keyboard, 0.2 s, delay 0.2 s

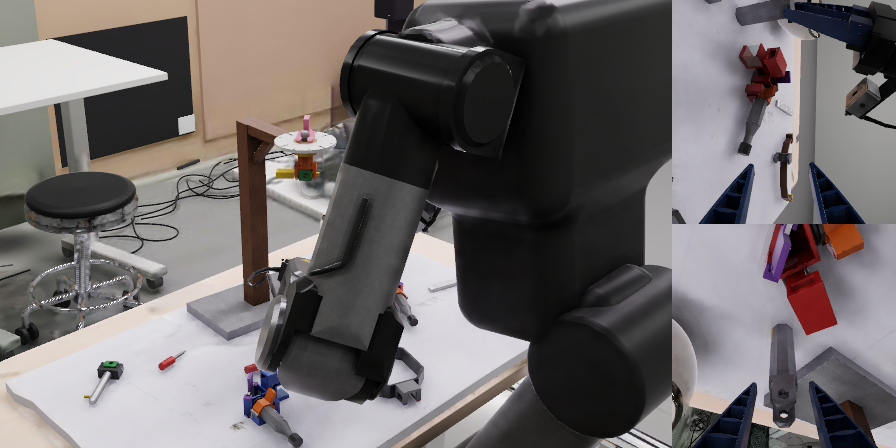R 15 686 1473, -37 93 6, -17 0 -98, 40. L 59 664 1284, 36 36 86, 23 -93 29, 39. Camera 768, 0 40 92, 100 0 0

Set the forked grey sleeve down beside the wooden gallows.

R> a1 f3 x1 L> x1
